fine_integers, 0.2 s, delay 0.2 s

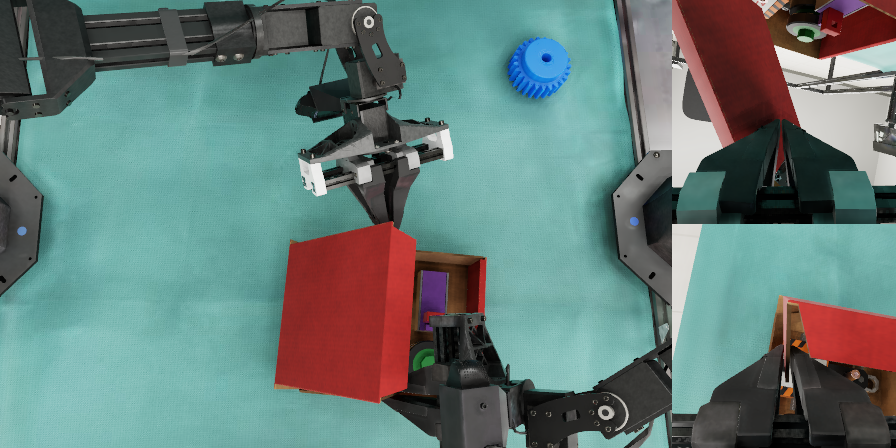R -195 -54 175, 3 79 -62, 99 4 10, 2. L -29 -58 173, -83 -18 -52, 32 -93 -19, 0. Camera -160 13 786, 22 -2 -98, -1 -100 2
-19530,-5367,17514,-16266,-17751,-9001,241,-2876,-5762,17285,-26673,-5932,15307,0

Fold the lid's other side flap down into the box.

-19530,-5358,17524,-16268,-17760,-8988,52,-2763,-5724,16992,-26584,-5965,15253,0
